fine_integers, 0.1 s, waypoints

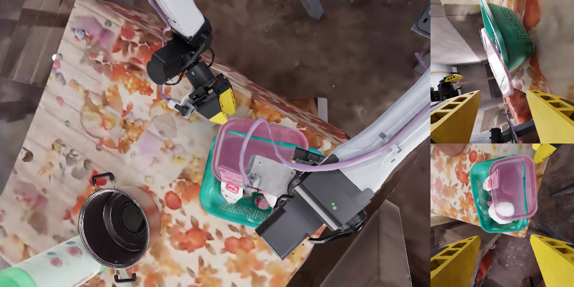R -405 -107 15, -31 27 -91, 94 25 -25, 78. L -391 118 -132, -45 -86 -25, 16 20 -97, 71. Camera -211 -134 696, -28 27 -92, 47 -80 -38
-40522,-10739,1545,-17020,-21210,-179,7791,-39053,11763,-13216,-6083,-22137,17385,7079

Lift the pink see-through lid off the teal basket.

-40471,-10750,1638,-17104,-21205,-164,7731,-40648,10409,-12110,-5868,-21114,17699,3953
